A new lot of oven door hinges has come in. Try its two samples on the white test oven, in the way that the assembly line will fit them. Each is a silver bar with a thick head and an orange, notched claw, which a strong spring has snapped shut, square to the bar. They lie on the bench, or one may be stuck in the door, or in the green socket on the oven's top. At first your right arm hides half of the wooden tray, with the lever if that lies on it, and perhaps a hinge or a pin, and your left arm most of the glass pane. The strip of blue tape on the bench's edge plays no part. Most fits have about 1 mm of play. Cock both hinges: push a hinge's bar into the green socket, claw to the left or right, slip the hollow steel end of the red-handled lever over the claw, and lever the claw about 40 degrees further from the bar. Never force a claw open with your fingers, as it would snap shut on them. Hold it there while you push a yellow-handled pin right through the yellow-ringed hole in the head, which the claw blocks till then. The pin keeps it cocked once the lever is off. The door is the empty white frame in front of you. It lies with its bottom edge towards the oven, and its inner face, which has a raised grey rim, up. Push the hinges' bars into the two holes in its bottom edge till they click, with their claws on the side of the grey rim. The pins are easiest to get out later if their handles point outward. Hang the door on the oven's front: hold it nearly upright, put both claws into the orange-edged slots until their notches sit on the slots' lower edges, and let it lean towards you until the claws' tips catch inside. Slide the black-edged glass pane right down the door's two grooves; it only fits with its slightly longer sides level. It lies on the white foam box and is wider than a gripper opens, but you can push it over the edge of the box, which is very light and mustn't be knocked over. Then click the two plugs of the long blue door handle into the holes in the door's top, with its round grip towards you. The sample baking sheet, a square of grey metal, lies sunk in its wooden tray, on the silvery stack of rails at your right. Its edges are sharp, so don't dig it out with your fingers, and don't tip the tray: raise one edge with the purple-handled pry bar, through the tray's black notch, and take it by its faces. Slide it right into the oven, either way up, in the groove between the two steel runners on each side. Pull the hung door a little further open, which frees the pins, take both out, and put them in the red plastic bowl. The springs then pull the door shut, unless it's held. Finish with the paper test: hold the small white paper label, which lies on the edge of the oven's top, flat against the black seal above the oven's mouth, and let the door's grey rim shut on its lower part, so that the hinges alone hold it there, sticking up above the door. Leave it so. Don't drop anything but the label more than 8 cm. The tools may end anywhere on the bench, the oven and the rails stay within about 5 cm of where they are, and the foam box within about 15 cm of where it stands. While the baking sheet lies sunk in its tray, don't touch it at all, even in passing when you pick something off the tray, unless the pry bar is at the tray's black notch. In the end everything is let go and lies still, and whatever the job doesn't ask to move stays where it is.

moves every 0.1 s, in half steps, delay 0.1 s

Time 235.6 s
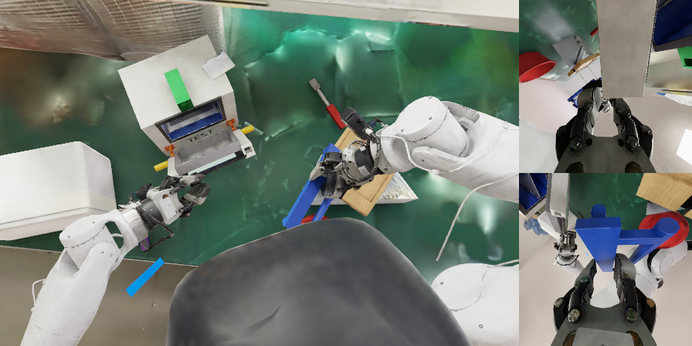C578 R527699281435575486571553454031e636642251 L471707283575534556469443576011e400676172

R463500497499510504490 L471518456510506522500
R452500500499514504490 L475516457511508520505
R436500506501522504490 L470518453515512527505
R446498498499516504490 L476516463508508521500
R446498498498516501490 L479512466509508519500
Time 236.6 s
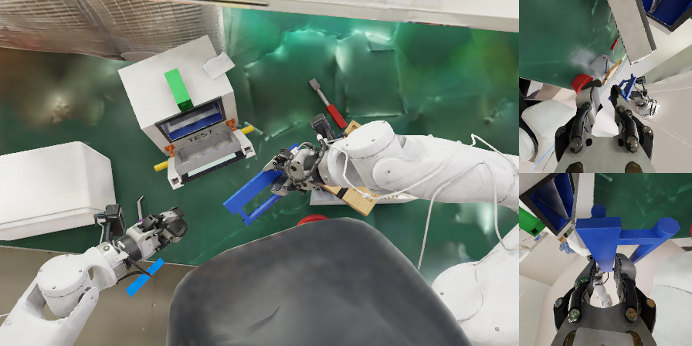C578 R502700285433574507552554434031e622659266 L458714265566551555508422562015e390654161

R445496502499516502490 L486512483508510521506
R435498508500522500490 L484514483513512527506
R446498500498516499490 L488512486509508519500
R446498500498514499490 L489512486509508519500
R436500510500522500490 L486514490515512527500
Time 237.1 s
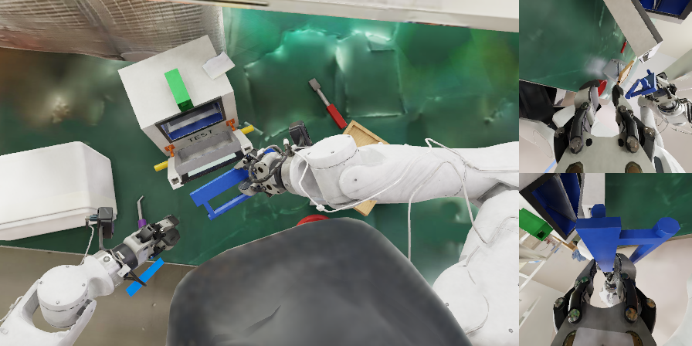C578 R488699286436575518541553426031e607668275 L454717261559558556528420553021e389647160

R448498501500514500490 L490510491511510520500
R469512505498506499490 L492510493511510520500
R478524518500506500490 L485516493514512529500
R486520512 L487518496515514532505
R494510498 L486520498515514532505
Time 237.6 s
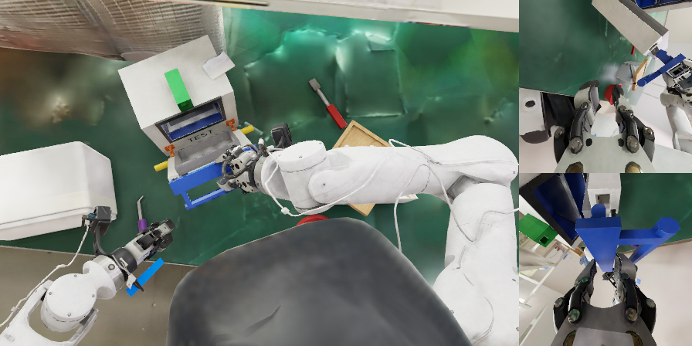C578 R479702289438575525533553422031e595673279 L450721260550565558555425537023e388644159

L485520502516514530505
L489518503516514530500
L488520507518514530500
L488520507518516530500
L485522508515516532500
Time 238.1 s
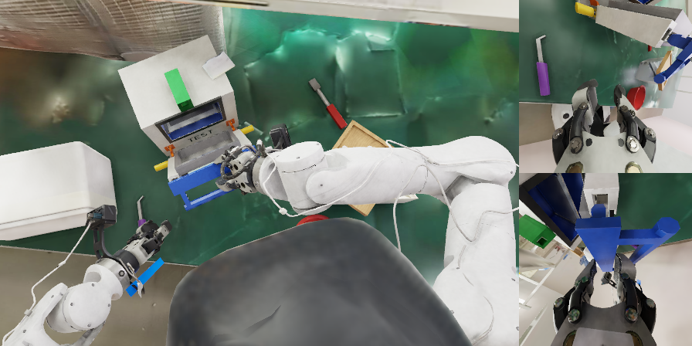C578 R479702289438575524533553422031e595673279 L445726261538568563578440517027e389646159

L483524509515514532500
L484524510516514530500
L483526509518516530500
L482524511518516530500
L482526511516514530500
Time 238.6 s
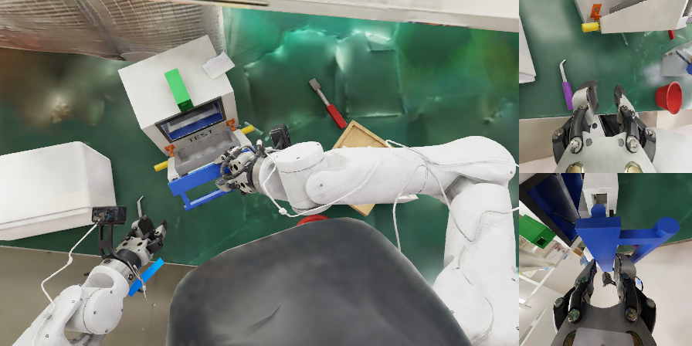C578 R478702289438575524533553422031e595673279 L441732264529568568593463498027e390650160

Re503490505 L481524513516514530500
Re503490505 L481526513515514532500
R503498505 L483524514515514532500
L485524514516516530500
L483522514515516532500
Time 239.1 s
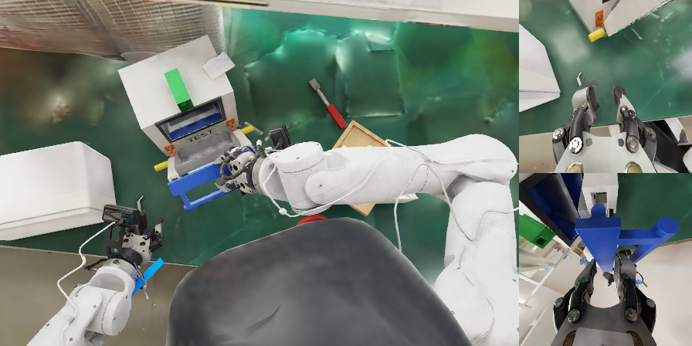C578 R478702289438575524533553422031e595672280 L436738267519564574598492481027e391656161

L485524514515514532500
L487522517515514532500e513532500
L488520517515514532500
L489518516515512532500
L491518516515512532500
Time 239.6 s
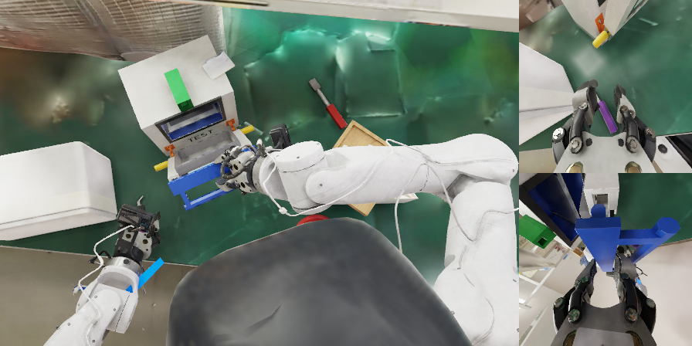C578 R478702289438575524533553422031e595672280 L432743271512557581592525469027e394662162

L494514519515514532500
L496512522515512534500
L497510522513512533500
L501508523513512533500
L500506527514510536500
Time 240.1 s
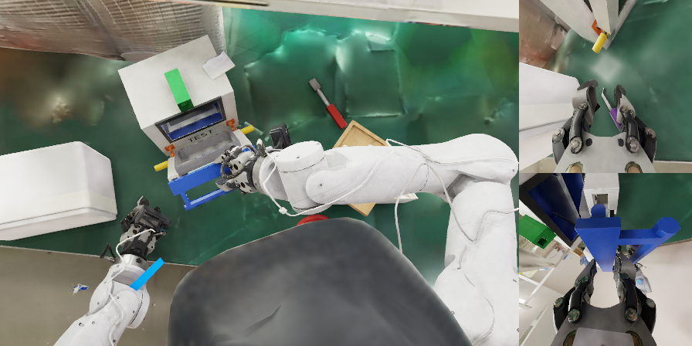C578 R478702289438575524533553422031e595672280 L430746277505547588572559464027e397669165

L505504526514510536500
L508502528512508535500
L508500530512508535500
L512496531512508535500
L512496531512506535500
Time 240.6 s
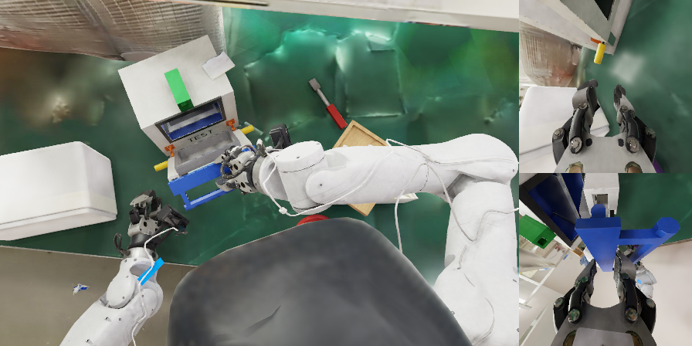C578 R478702289438575524533553422031e595672280 L432746284498537593545583468027e400676170

L514494529511506533500
L513494527508504528500
L510496522506504523500
L507498512503502511500
L503498509503502509500
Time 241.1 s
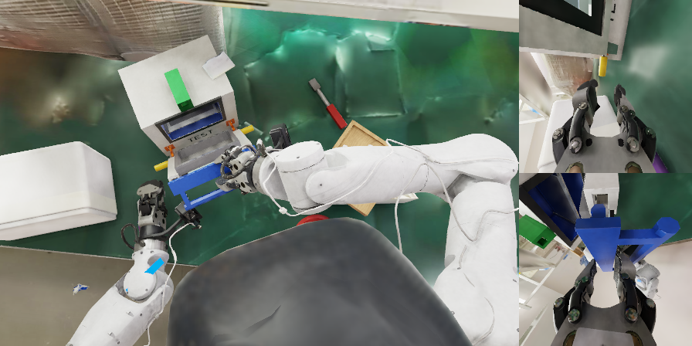C578 R478702289438575524533553422031e595672280 L434745289494530595525593472027e403681174

L505496512505502512500
L507496512505502512500
L509496513504502514500
L507496512502502513500
L507496511503502511500
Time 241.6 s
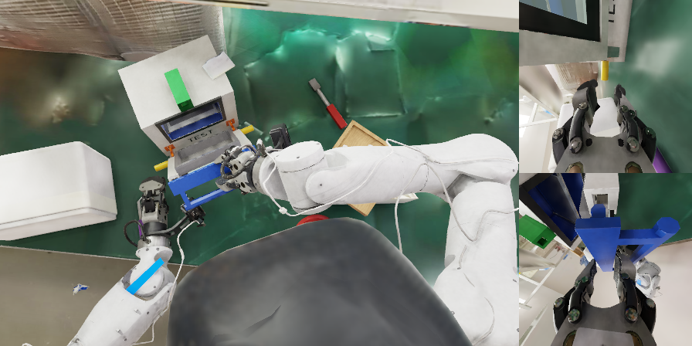C578 R478702289438575524533553422031e595672280 L435745292492526596514596475027e405682176

L504498507503500505500
L503500503
hold
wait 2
R498504501499500504490
R495510503498500506490
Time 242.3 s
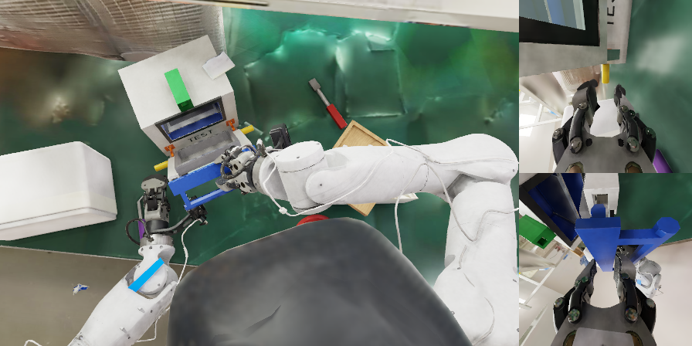C578 R478702289438574524533553422031e595672280 L436744293491525596511596476027e406683178

R498516506
R498518508
R498518508
R496518507
R497512503
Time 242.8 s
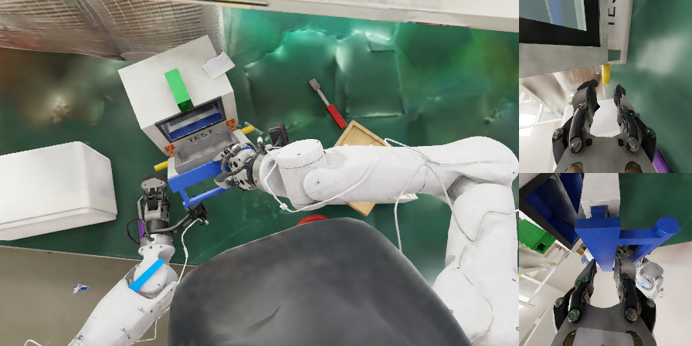C578 R477706291436573524532553421031e596673279 L436744293491525597511597476027e406683178

R497508503
R496510505
R496510505
R498512506
R498512508
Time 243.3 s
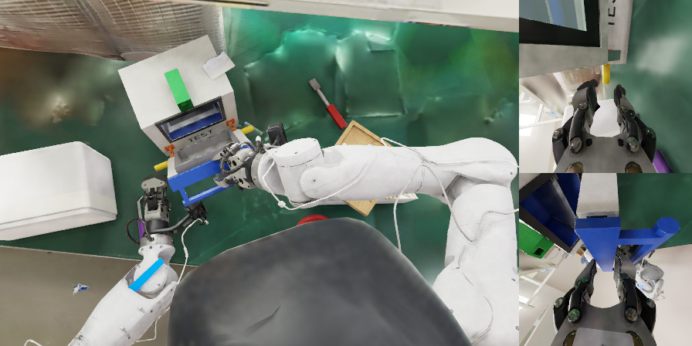C578 R477708292436573524532553421031e596674278 L436744293491525597511597476027e406683178

R498510506
R498506501
R499506502
R499506502
R501506502
R501506502
R501506502
R501506502
R501506502
R501506502
R501506502
R501506502
R501506502
R501506502
R503510497504500501490
R505512491508500502490
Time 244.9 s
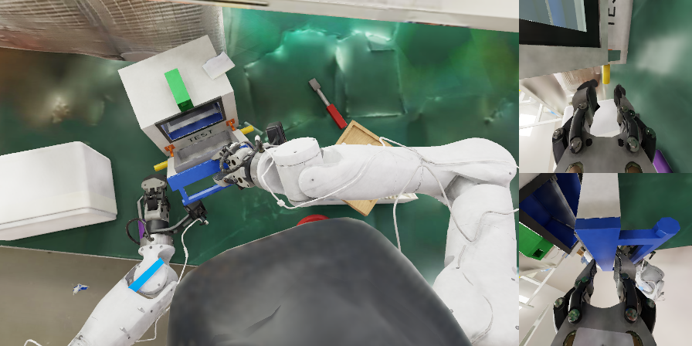C578 R476709292436573524532554422031e596674278 L436744293491525597511597476027e406683178

R507514485508500502490
R507514483506500502490
R508516481506500502490
R508516481506498502490
R508516481504498501490
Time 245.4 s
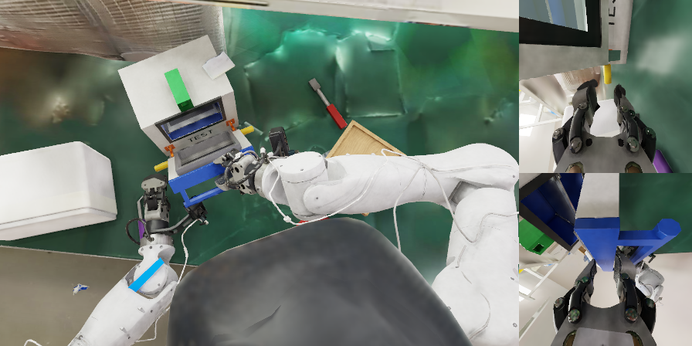C578 R477710290433567531528562427031e598675276 L436744293491525597511597476027e406683178

R507512485
R503510489
R502506492
R502506492
R502506492
R502506492
R502506494
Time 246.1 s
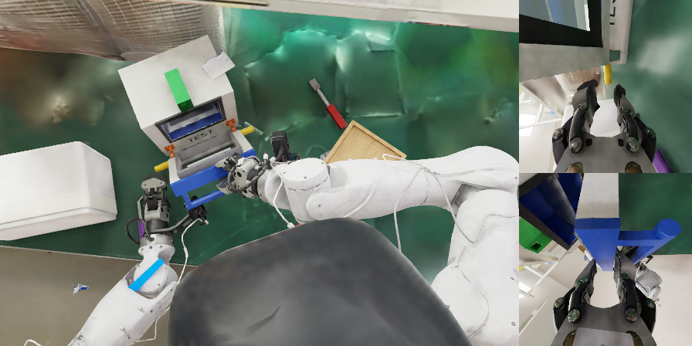C578 R478711289432567531528563427031e599676275 L436744293491525597511597476027e406683178

R501504496
R499504496
R499504496
R501502498
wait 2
L498504512501508498500
L496508522501514496500
L489508524502514499500
L492504514502508501500
